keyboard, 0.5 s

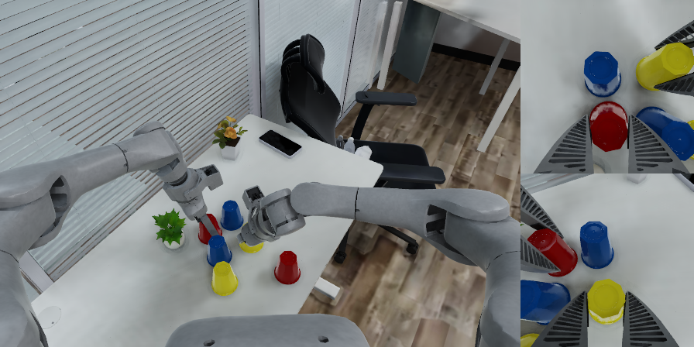R -40 857 608, -22 87 45, 90 0 44, 57. L -163 855 641, 19 97 12, 52 0 -86, 59. Camera 899, -1 71 71, 100 2 0

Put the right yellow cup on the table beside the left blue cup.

R> d1 r7 s1 e1 x4 L> d2 r7 s1 x3
